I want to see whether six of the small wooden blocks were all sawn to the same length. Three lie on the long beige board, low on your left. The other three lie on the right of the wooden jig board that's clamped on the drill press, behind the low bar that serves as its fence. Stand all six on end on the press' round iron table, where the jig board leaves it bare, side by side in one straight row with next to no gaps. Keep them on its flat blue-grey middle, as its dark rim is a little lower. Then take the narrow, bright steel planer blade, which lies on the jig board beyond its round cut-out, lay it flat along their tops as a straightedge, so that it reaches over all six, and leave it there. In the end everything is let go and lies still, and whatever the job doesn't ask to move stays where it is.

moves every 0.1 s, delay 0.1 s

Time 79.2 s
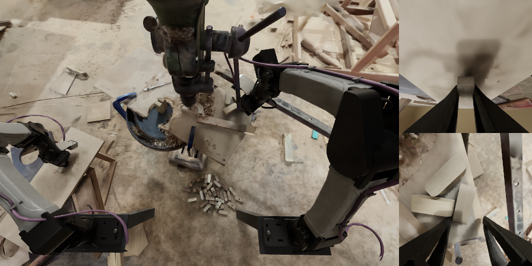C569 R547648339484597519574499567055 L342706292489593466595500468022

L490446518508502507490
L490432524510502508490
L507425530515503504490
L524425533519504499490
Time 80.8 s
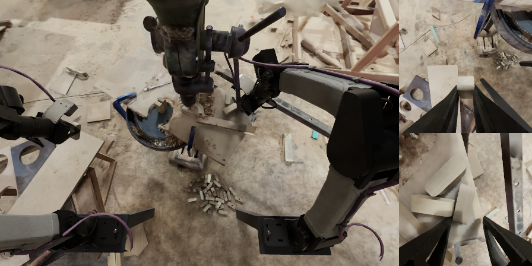C569 R547648339484597519574499567055 L393640312514594531590501457022

L583459516530501485490
L582459517530500485490
L576462519530500485490
L571462521531499484490
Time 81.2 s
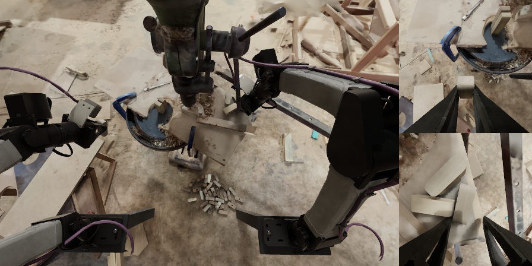C569 R547648339484597519574499567055 L425631311530581550587498451022

L560467524529497485490
L552469526529496486490
L540472531528495488490
L533475532527495488490
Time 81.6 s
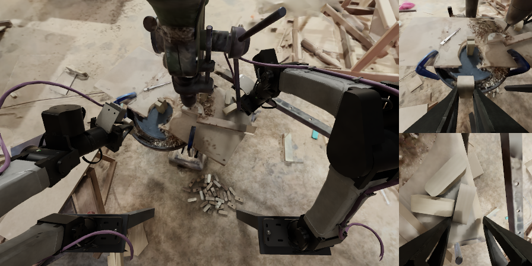C569 R547648339484597519574499567055 L446630312541567561584497447022

L524482533525495489490
L520483532525496489490
L516485533524497490490
L514485533525498490490
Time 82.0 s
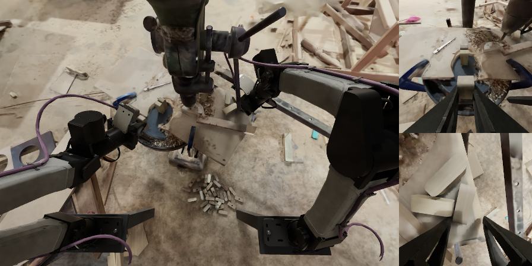C569 R547648339484597519574499567055 L454635316545558568585497447022

L514485532525499490490
L513484531525499490490
L512478527524499491490
L510470525523499492490
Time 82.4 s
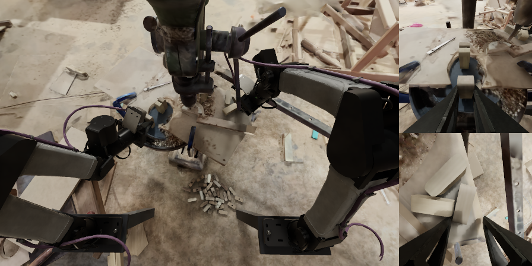C569 R547648339484597519574499567055 L457644322547550573585497447022

L507470518518499494490
L505470514515499495490
L504470511513499495490
L503473510511499496490
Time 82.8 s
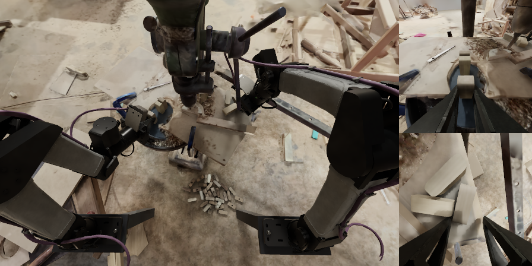C569 R547648339484597519574499567055 L459643325549542577585498447022

L503476509510499496490
L502477508509499497490
L502479507509499497490
L502483506507500498490
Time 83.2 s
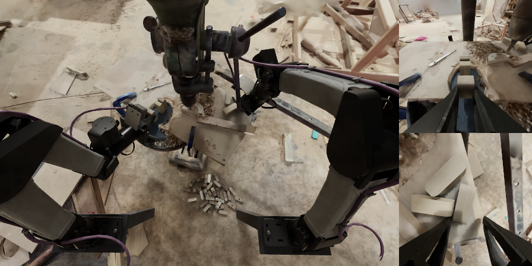C569 R547648339484597519574499567055 L459640326549538578585499447022

L501486504505500498490
L500491503503500499490
L500494501
L500495501
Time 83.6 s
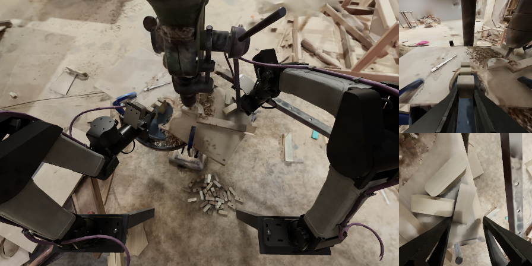C569 R547648339484597519574499567055 L460637327550534580585500447022

L500497500
hold
hold
L499503499
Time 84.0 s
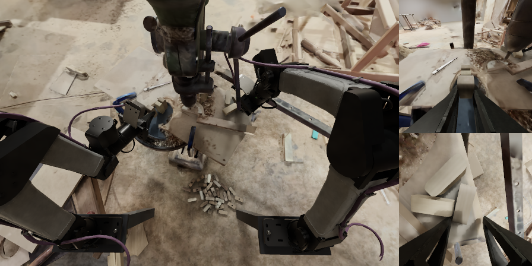C569 R547648339484597519574499567055 L460636327550532581585500447022

L499503499
L500503499
L500503499
L499503499
L499503499
L499503499
L500502499
L500502499
L500502499
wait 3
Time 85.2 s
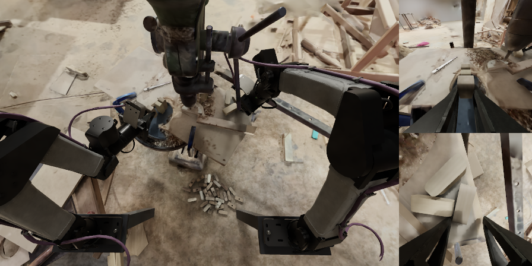C569 R547648339484597519574499567055 L460636327550533580585500447022

R500500500500500500468
R500500500500500500468
R500500500500500500483
hold
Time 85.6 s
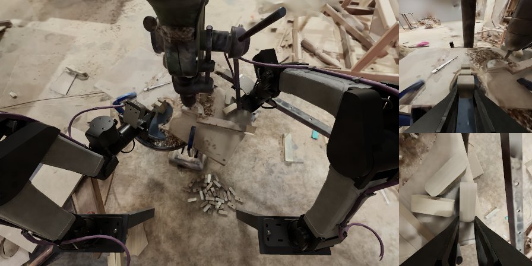C569 R547648339484597519574499567024 L460636327550533580585500447022

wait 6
L501503502
R500500501 L502506504
R499500502 L504510506500501500490
R499500503 L505513508
R498500504 L505511508
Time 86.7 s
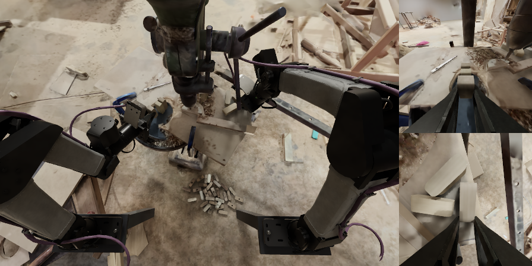C569 R547648339484597519574499567024 L460638328550534580585500447022

R498500505 L505508507501501499490
R497500506 L505505506
R497501506501500501500 L505506506501501499490
R497502505 L505507505
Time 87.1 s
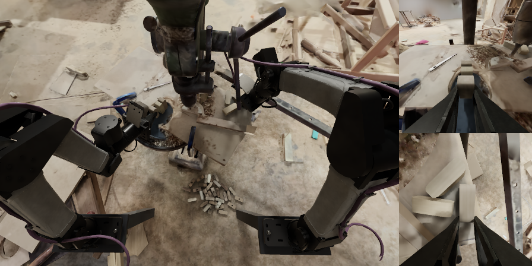C569 R547647340484597519574499567024 L460641329550534580585500447022

R497503504 L505507505500502500490
R497504504 L505507504
R496504505 L505507504
R496504505 L504510502
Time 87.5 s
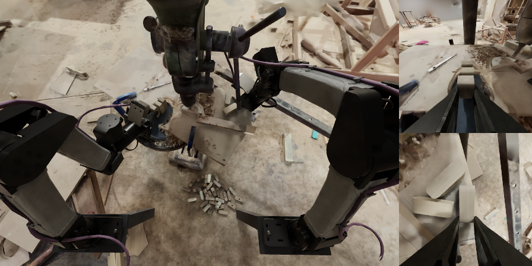C569 R547647340484597520574499567024 L461642331550534580585500447022

R496504504 L504510501
R497506502 L505506501
R498506502 L505503502
R498506503 L504502502
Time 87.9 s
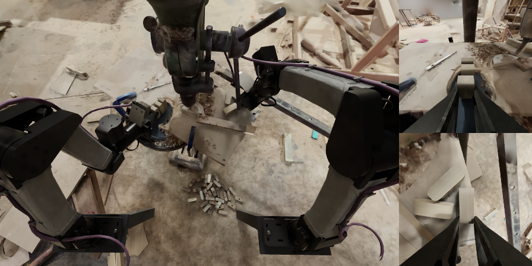C569 R546646341484597521574498567024 L461644331549535579585500447022

R498506503 L504502501
R498505502 L504503501
R499503500 L504503501
L504503500
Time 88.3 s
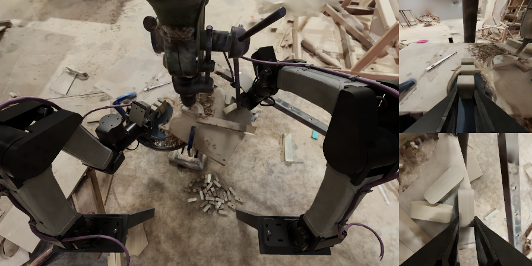C569 R546648342484597520574499567024 L461644331550535580585500447022

L503502499
L502502498
L501502498
L501502499
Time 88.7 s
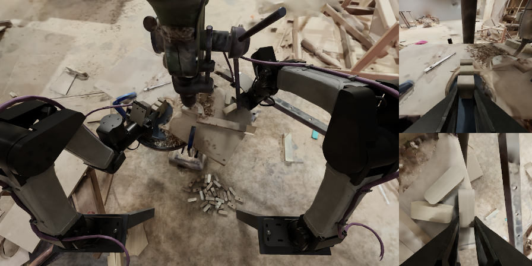C569 R546648342483597520574499567024 L462644332551534579584500446022

L500502499
L500502499
L500502499
L499502499
L499502499
L499502499
L499502500
L499502500
L499502499
L499502500
L499502500
L499502500
L499502500
L500502500
R500500500500499500489 L500502499498500500521
R500500500500499500489 L500502499498500500521
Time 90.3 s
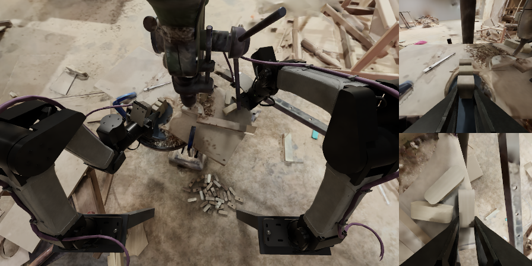C569 R546648342483597520574499567023 L462644331551534579584500446025

R500500500500499500491 L499501500499499500515
R500500500501499500492 L500497501
R500500500500500500492 L500495502
L500495502
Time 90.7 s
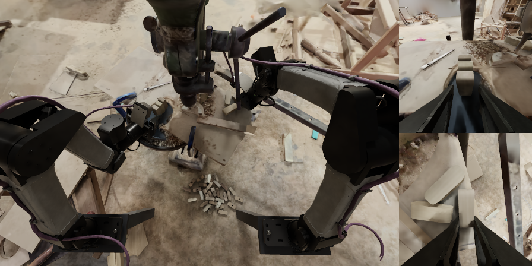C569 R546648342483597520574499567022 L462646331551536578584499446042

L500495502
L500495502
R499494502502500500490 L500491503
R499488503503500500490 L501488503503500499500
R500473503507500501490 L498480500505500498500
R501458504510500502490 L496471496506499498500
R509445494514497506490 L492463488508499498500
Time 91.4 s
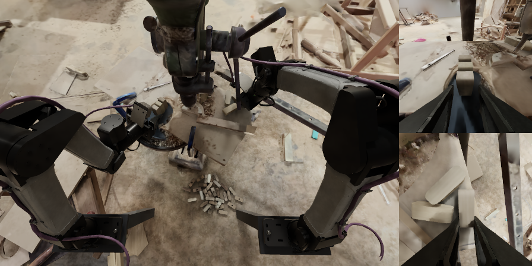C569 R546647342483596520574499567022 L462645330551536578584499446042

R517439483516494509490 L490459482508499498500
R521450462516485516490 L502462474508507498508
R525462453517479521490 L515464469508515497508
R505476442517473525490 L531468465509523498513
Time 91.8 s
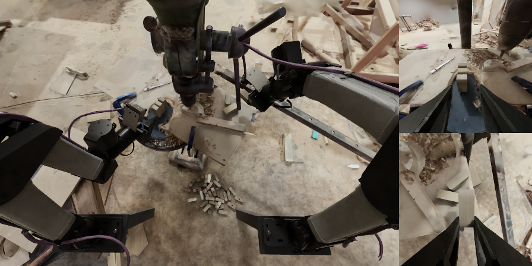C569 R551632333472591530570498572022 L461634324553530579583501444047

R481481438519469528490 L541471460509529498510
R458483436521466529490 L548472457510533498512
R447482436523466531490 L549474455510535498507
R446482442523468531490 L548476454509535499506
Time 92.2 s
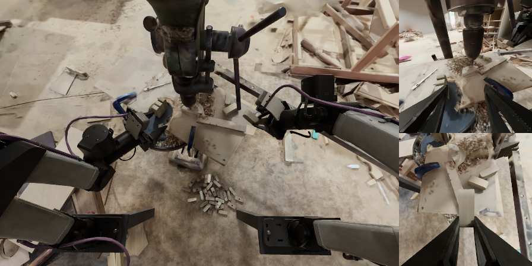C569 R548630311442577528550505587022 L472626313573522565566504425063

R445483446522470530490 L548477453509534499500
R447484457521473528490 L545478457508532499500
R452485466520476525490 L541480461508530499500
R458485481518481522490 L534483467507526499500
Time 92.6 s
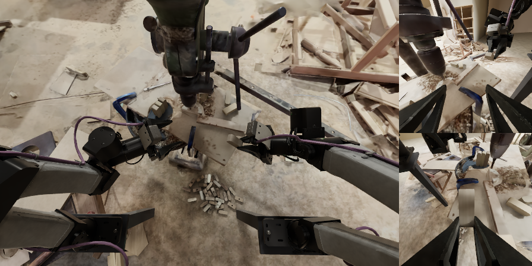C569 R532631293418555517522502597022 L486620300590516539538509408067

R462488491516484520490 L530486470506523499500
R466494498512487517490 L524488475505519500500
R468496500510489516490 L520489479504516500500
R475494502509492513490 L513490484504512500500
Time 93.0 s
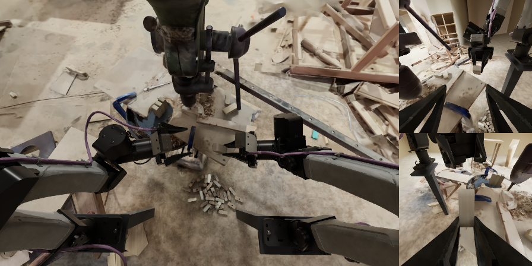C569 R520631289408539508505493600022 L496617292597514520518513403067

R482492502507494511490 L509491488503509500500
R490490501506497508490 L505493492502506499500
R495491499504498505490 L503493495502504499500
R498492498502499504490 L502493496502503499500
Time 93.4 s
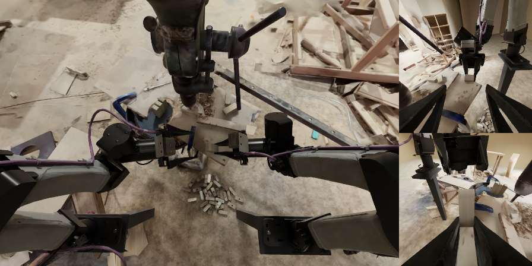C569 R515631291405531505501487599022 L498616290598514513511514402067

R500495496 L502493497502503499500
R500497496 L502493497502503499500
R501498495 L502493497502503499500
R501499496 L501494498502502499500
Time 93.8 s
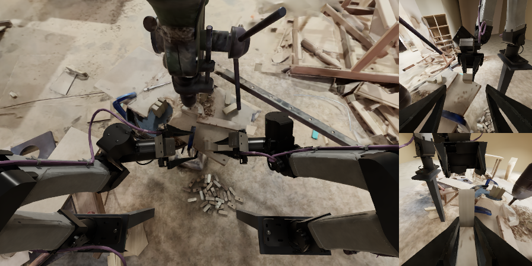C569 R514630291404529505501485599022 L498616289598513512510515402067

R501499497 L501495499
L501498499
hold
hold
